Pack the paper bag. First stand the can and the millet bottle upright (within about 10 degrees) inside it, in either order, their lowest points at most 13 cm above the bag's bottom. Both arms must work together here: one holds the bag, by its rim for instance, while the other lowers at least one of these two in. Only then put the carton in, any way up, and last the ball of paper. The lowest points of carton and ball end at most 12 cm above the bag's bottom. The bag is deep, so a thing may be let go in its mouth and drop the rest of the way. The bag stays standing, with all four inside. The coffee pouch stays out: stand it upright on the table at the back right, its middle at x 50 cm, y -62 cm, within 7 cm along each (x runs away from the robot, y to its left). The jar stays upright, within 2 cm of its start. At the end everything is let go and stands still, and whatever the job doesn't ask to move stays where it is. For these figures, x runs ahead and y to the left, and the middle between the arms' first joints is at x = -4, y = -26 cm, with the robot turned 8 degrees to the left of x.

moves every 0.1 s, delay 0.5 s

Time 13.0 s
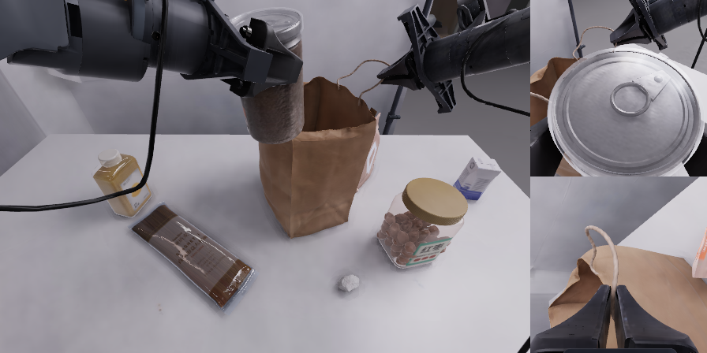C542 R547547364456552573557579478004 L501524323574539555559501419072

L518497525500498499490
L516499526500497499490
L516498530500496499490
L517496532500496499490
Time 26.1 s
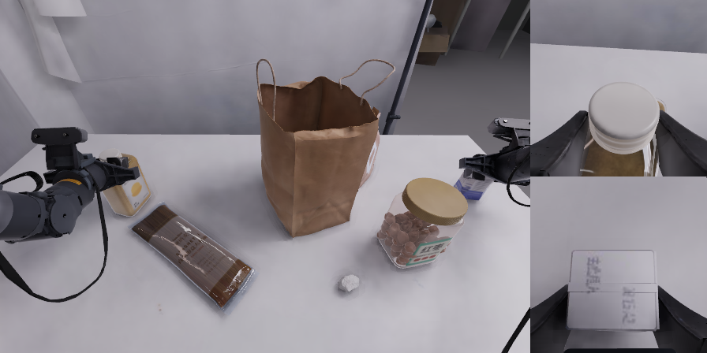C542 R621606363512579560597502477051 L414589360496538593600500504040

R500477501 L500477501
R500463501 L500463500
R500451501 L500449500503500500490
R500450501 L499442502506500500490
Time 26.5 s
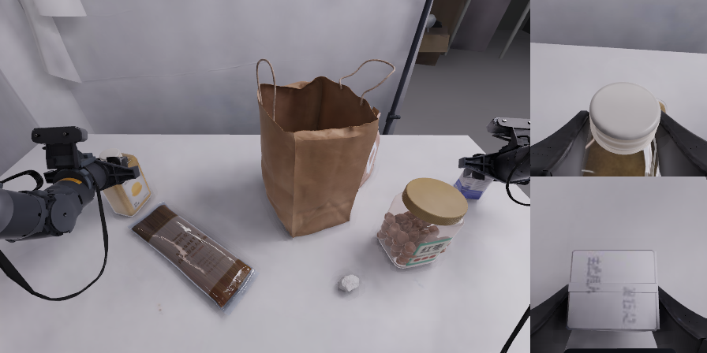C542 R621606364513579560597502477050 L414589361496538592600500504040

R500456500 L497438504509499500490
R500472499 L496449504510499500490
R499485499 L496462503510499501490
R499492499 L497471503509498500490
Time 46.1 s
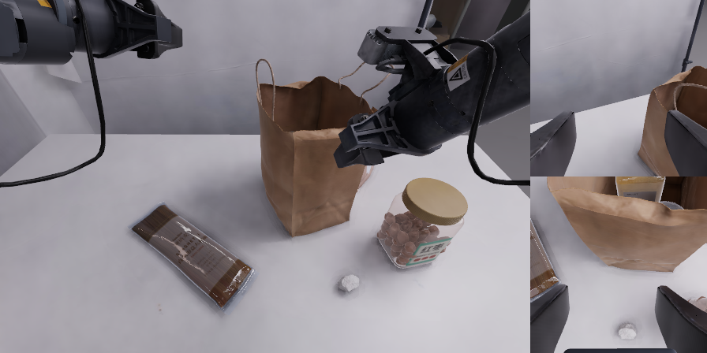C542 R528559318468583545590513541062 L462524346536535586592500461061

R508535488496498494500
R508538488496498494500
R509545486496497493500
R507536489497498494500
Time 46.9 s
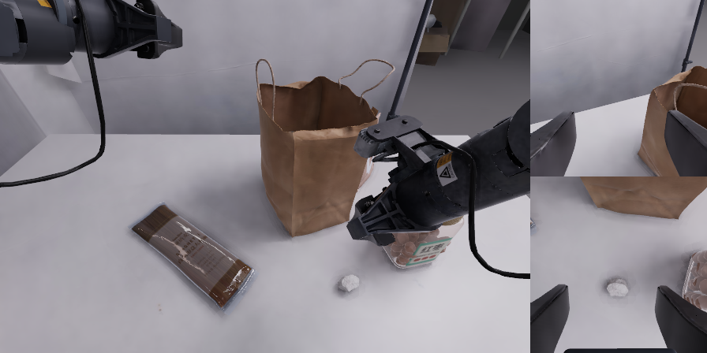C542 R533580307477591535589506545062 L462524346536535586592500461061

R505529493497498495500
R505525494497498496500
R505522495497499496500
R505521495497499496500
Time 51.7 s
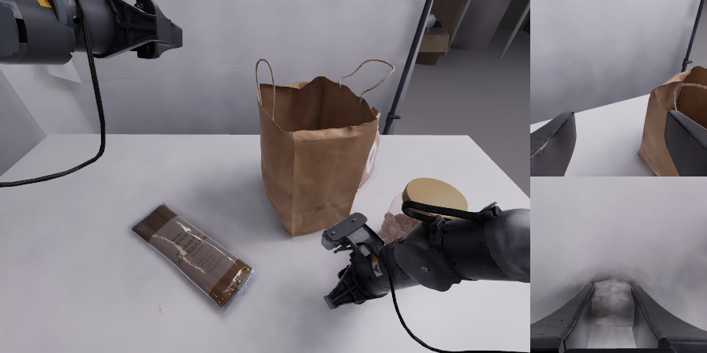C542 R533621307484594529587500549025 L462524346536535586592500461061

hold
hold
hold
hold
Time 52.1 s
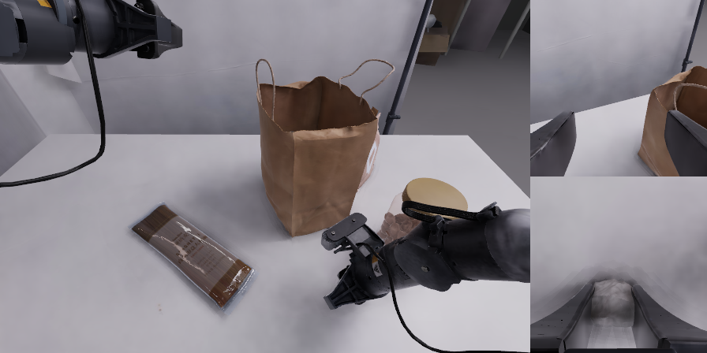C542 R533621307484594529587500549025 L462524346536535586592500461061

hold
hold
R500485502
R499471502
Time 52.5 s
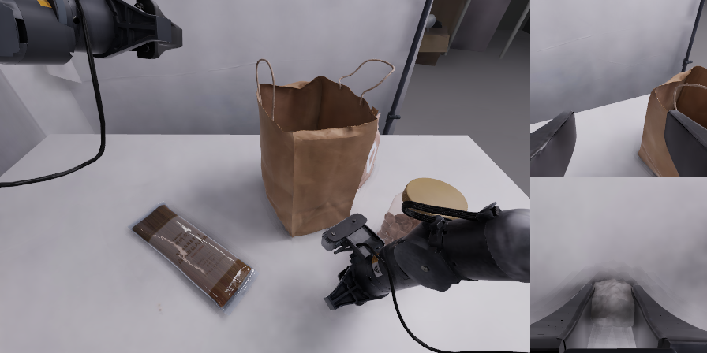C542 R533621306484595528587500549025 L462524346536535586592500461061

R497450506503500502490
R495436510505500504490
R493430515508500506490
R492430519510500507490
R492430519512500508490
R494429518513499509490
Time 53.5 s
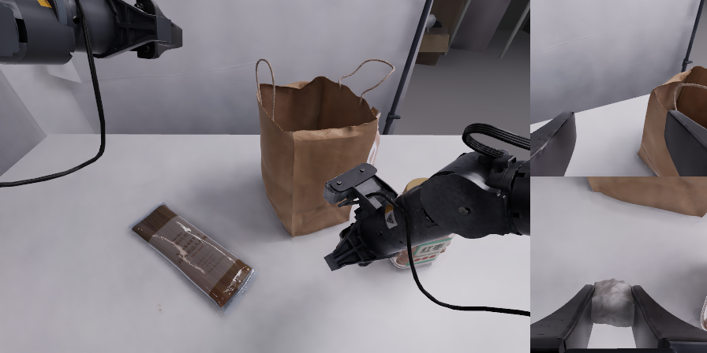C542 R529592313477590537586501551025 L462524346536535586592500461061

R498429519514500507490
R495432527513500507490
R492448534510501505490
R490466538507502504490
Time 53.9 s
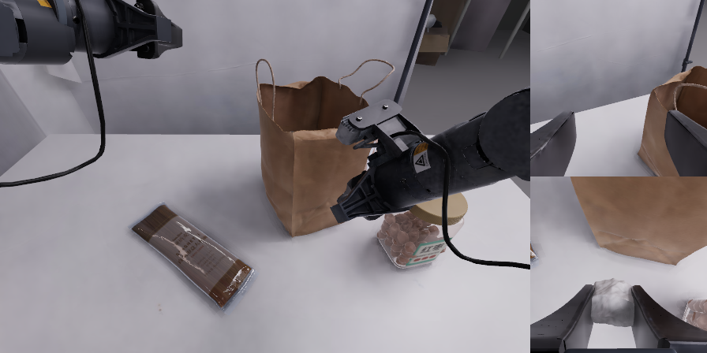C542 R527568318467581550585502553025 L462524346536535586592500461061

R489479539504502502490
R493487529503502501490
R492491530502502501490
R491494534502503501490
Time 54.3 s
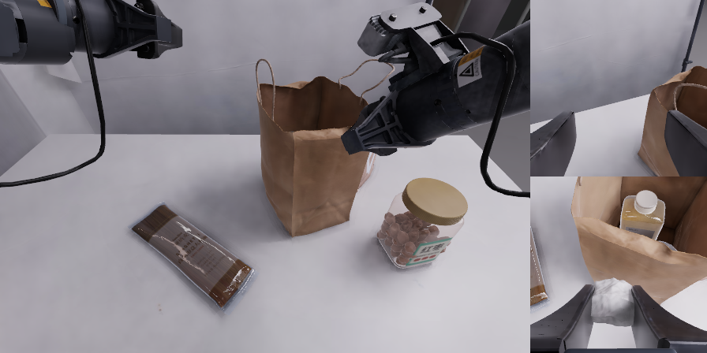C542 R524545326461569561584501554025 L462524346536535586592500461061

R489495541502503501490
R493496532501503501490
R493496533501503501490
R492496536501503500490
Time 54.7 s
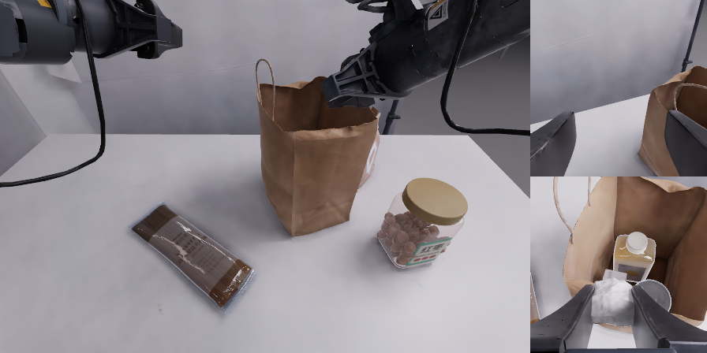C542 R520541336461567563585500553025 L462524346536535586592500461061

R493496533501503500490
R495510529501503500490
R497520526501503500490
R500516520502503500490
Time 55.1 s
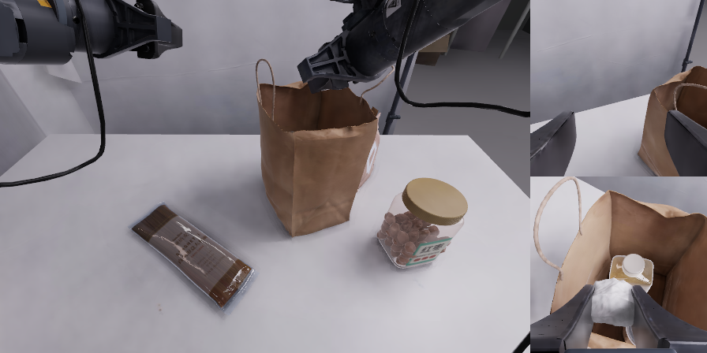C542 R516541347461567563585500552025 L462524346536535586592500461061

R502519514502503500490
R505521508502503500490
R505522505502502501490
R504518504503502501490
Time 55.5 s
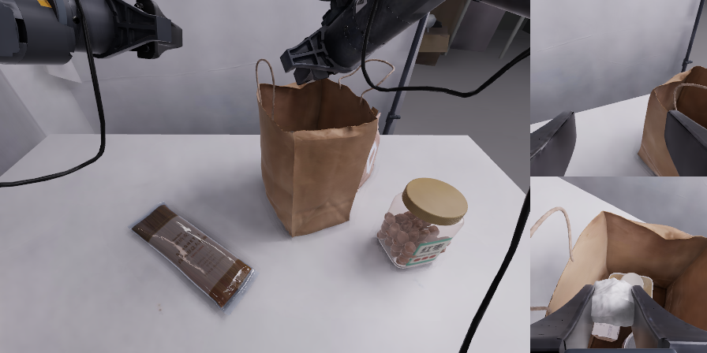C542 R512544356462568563586501551025 L462524346536535586592500461061

R504509504503501501490
R504504504504501501490
R504502503504501501490
R504503502503501501490
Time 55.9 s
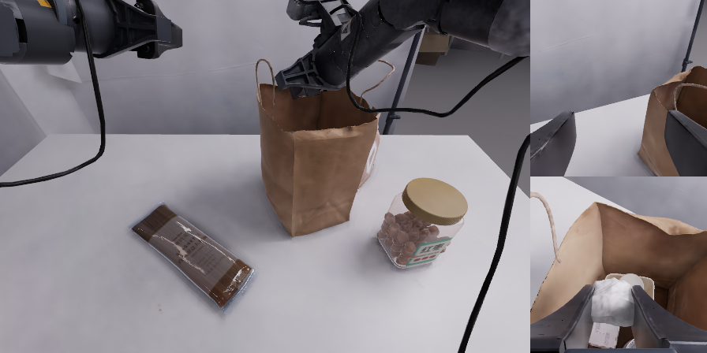C542 R512553359463568563587501550025 L462524346536535586592500461061

R504502502503501501490
R503501502503501501490
R503501502503501501490
R503500502503501501490
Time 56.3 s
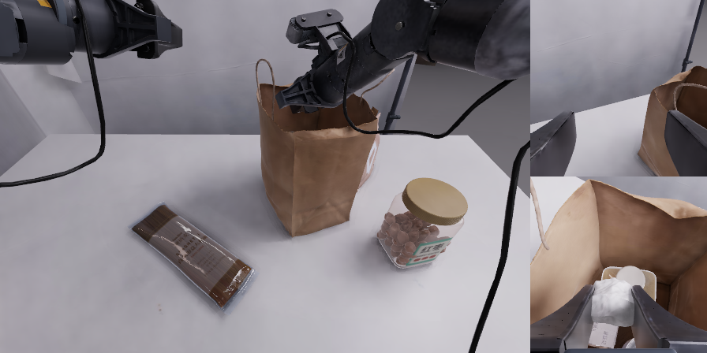C542 R512558359463568563587501550025 L462524346536535586592500461061

R503497502503501501490
R503495502503501501490
R503494501503501501490
R503494501503501501490
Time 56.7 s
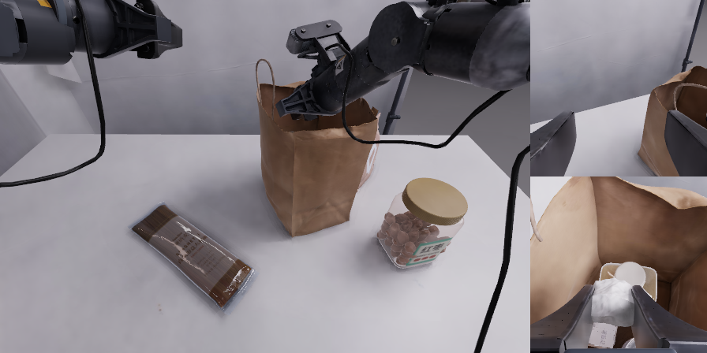C542 R512561359464568563587501549025 L462524346536535586592500461061

R502495501
R502494501
R502496501
R502498501
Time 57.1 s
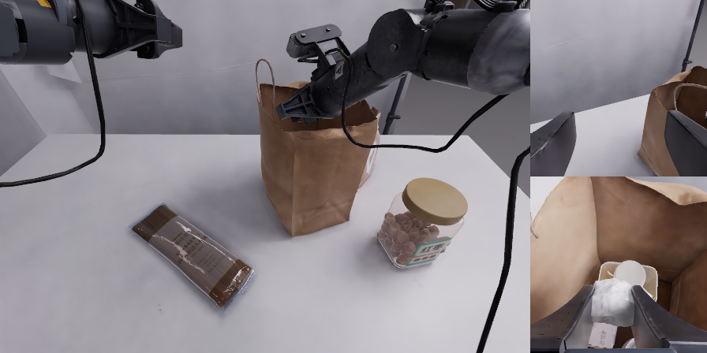C542 R512562359464568563587500549025 L462524346536535586592500461061

hold
hold
hold
hold
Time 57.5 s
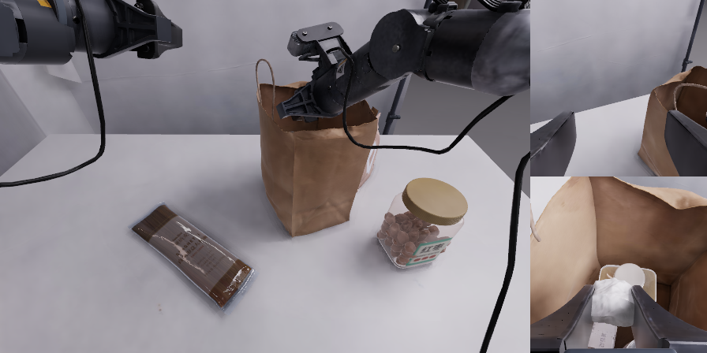C542 R512560360463566565587500549025 L462524346536535586592500461061

hold
hold
hold
R500500500500500500528
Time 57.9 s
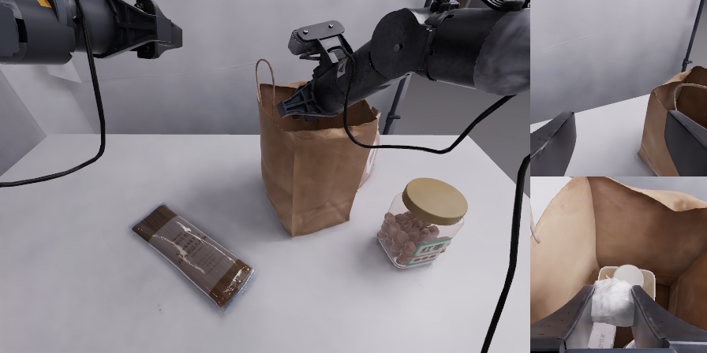C542 R513560360463566565587500549025 L462524346536535586592500461061

R500500500500500500528
R500500500500500500518
hold
hold
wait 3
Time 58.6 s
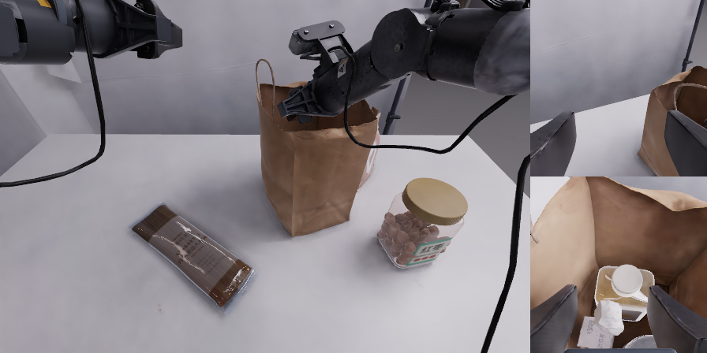C542 R513560360463566565587500549051 L462524346536535586592500461061

hold
hold
hold
R505491491
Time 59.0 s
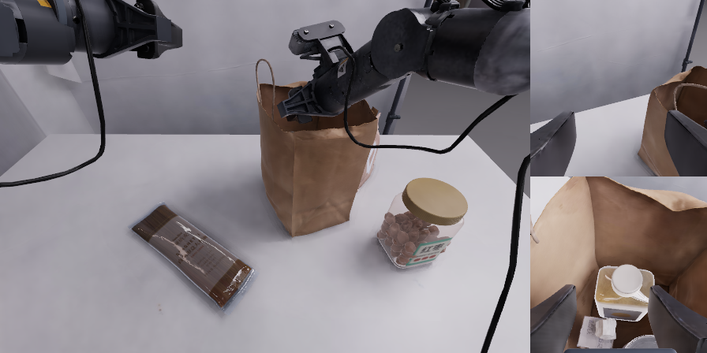C542 R513560360463566565587500549051 L462524346536535586592500461061

R510482483
R519470470499501501500
R526464462498502501500
R531471462496505503500
R532481465495507505500
R531489469494508506500
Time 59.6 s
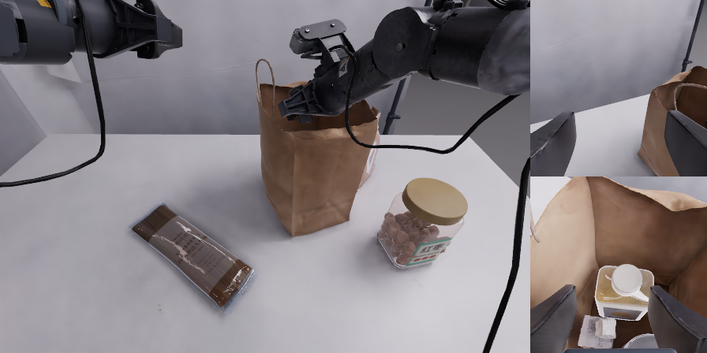C542 R514557358463565566587500549051 L462524346536535586592500461061

R533500473493510507500
R535507476492513509500
R528510482493512508500
R529515489493511507500
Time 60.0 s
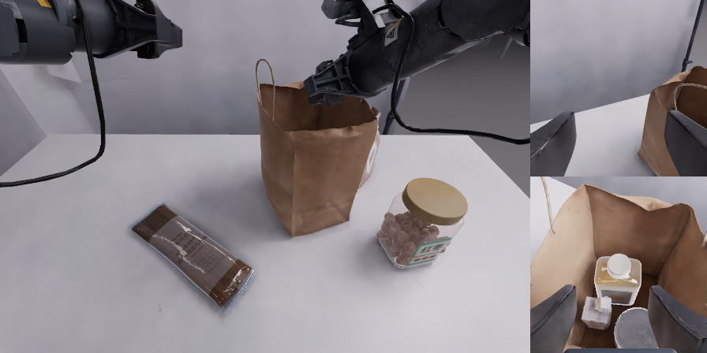C542 R523545347465564568590502545051 L462524346536535586592500461061

R531519494493511505500
R534521497494511504500
R533522504494509502500
R532522511495508500500
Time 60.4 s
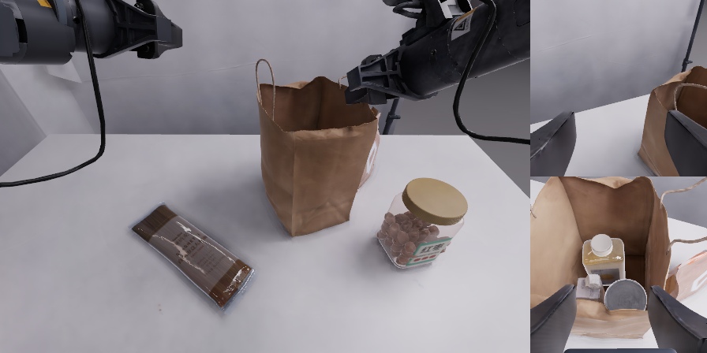C542 R535545339469565570594511532051 L462524346536535586592500461061

R531523515496506498500
R530526519495504496500
R529528521494503494500
R529528523494502494500
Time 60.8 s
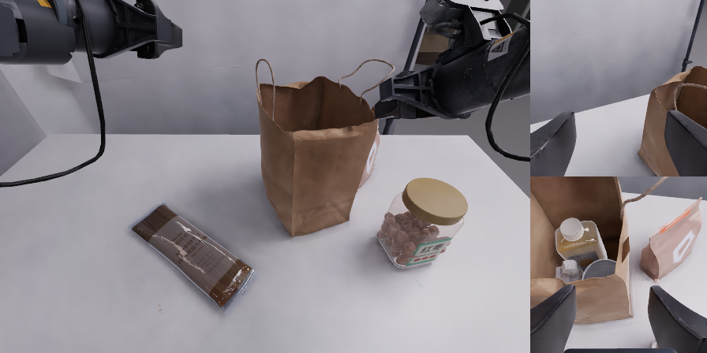C542 R548551338477569569597517516051 L462524346536535586592500461061

R527525526495502495510
R527522529496502495510
R526521531497502496505
R521519535498503497508
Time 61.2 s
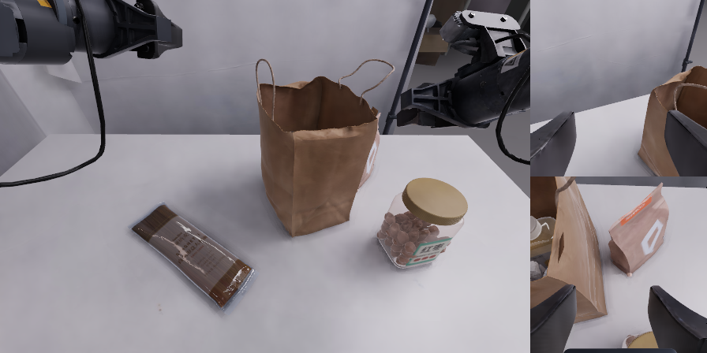C542 R559560344484574566599513509051 L462524346536535586592500461061

R516517539498504499508
R513516541498506500505
R506512543499508503508
R500509541501508504508
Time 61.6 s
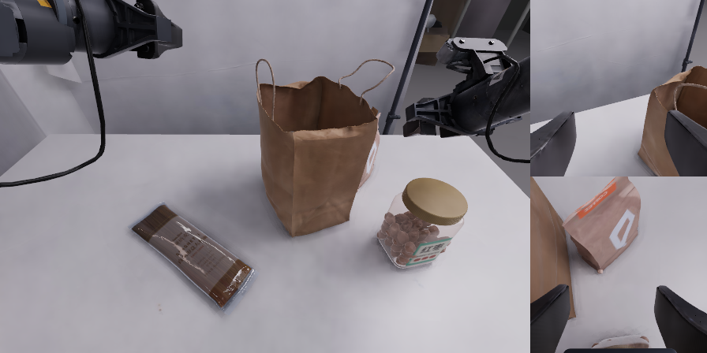C542 R568567351490577562599509506061 L462524346536535586592500461061

R495506536501507505500
R493504530501506504500
R493503521501504503500
R492502517501503502505
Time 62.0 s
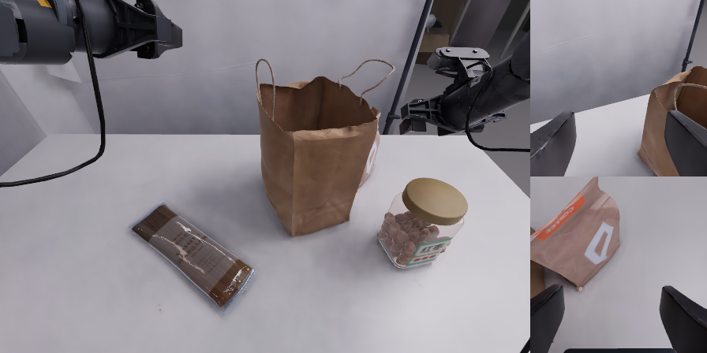C542 R572573363494579561600508499072 L462524346536535586592500461061

R491502515501502502505
R490501515501502502500
R491500513
R492500512501501502500
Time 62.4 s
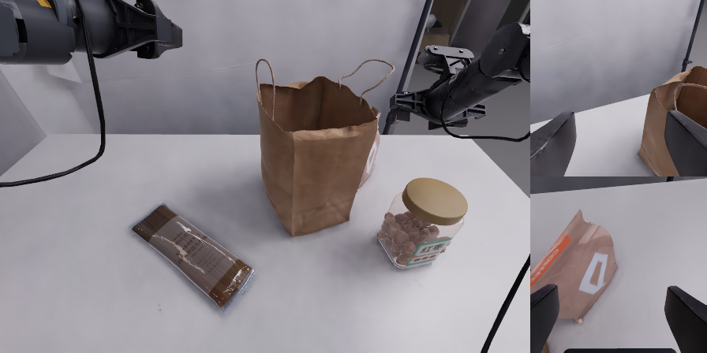C542 R572575372496578562599513491076 L462524346536535586592500461061

R493501511
R492501511500501502500
R492501510
R493501506
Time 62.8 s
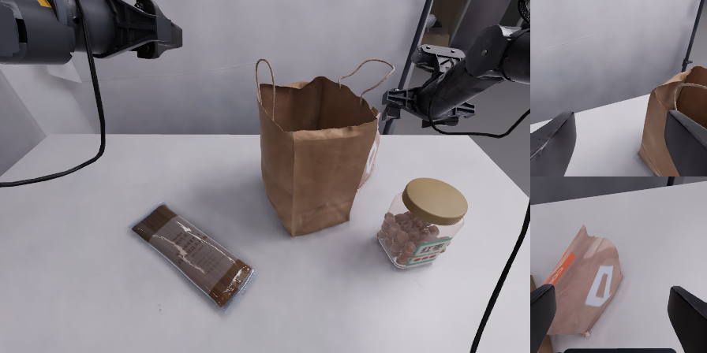C542 R571576376496578563598515488080 L462524346536535586592500461061

R495502503
R496502501
R496502501
R496502501
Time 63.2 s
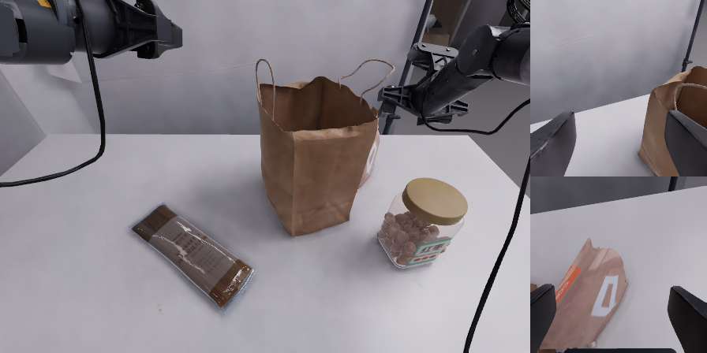C542 R570576380496577564598517486080 L462524346536535586592500461061

R496502501
R496502500
R498501500
hold
hold
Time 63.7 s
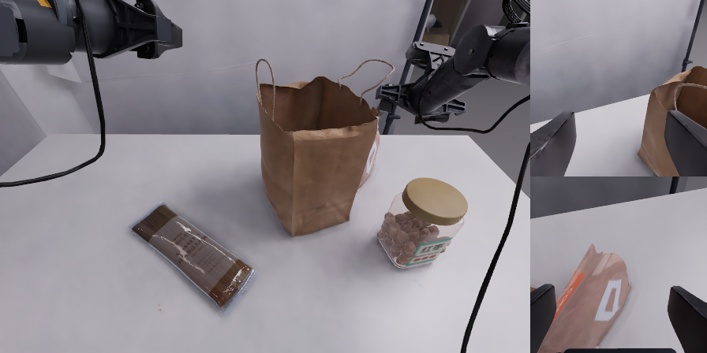C542 R569576380496577564597517486080 L462524346536535586592500461061

hold
hold
R496506505
R492512510
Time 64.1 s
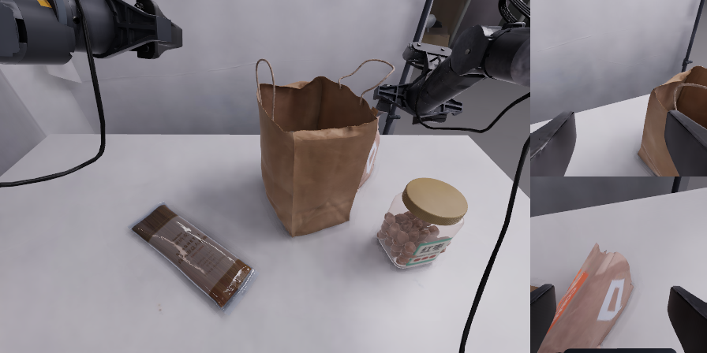C542 R568576380495577563598517486080 L462524346536535586592500461061

R488519516501499500494
R485522520502499500494
R486521520502499500494
R487519519
R490513515
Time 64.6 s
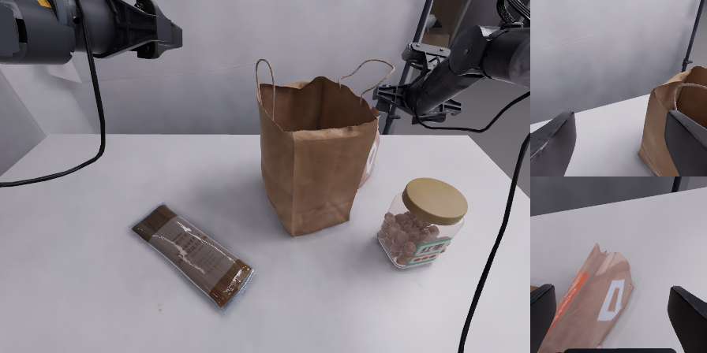C542 R567578381495578562598517486080 L462524346536535587592500461061

R492509512
R496503508
R498499506
R499496504503500500460
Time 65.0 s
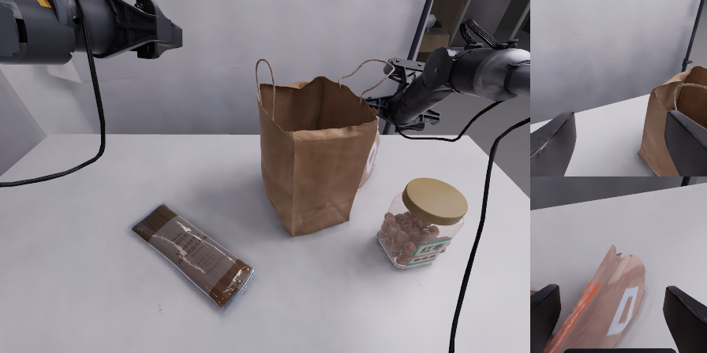C542 R563587386495579561598516487073 L462524346536535587592500461061

R500496504503500500460
R501498503502500500460
R505500501501500500462
R504501500500500500474
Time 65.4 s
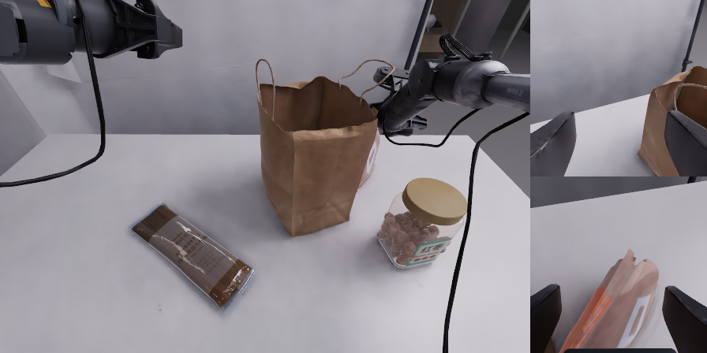C542 R561590388495579561598516487073 L462524346536535587592500461061

R502502500500500500492
R501502500500500500494
R500501500500500500495
R500501500500500500495
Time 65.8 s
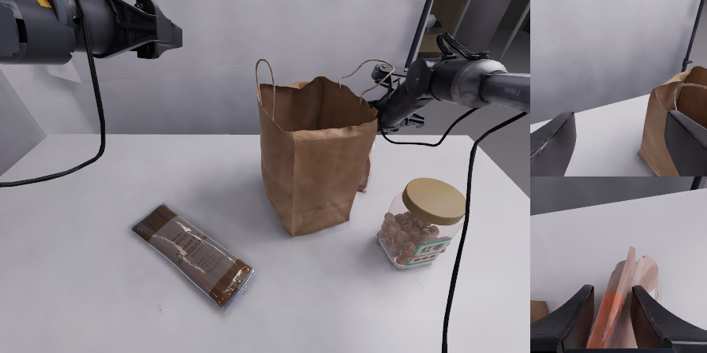C542 R560588389494577563598517488008 L462524346536535587592500461061

R504496497
R508490494
R514481490
R519472486
R517468486
R512463489
R504467495504500502495
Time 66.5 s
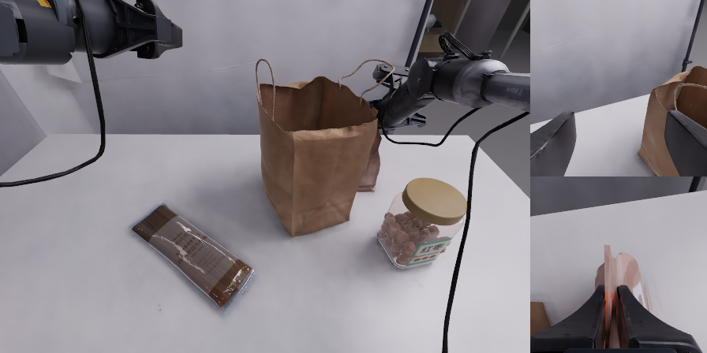C542 R561588389494577563598517488006 L462524346536535587592500461061

R499474498504500502495
R496479500504500502495
R496481501503500501495
R496481501503500501495
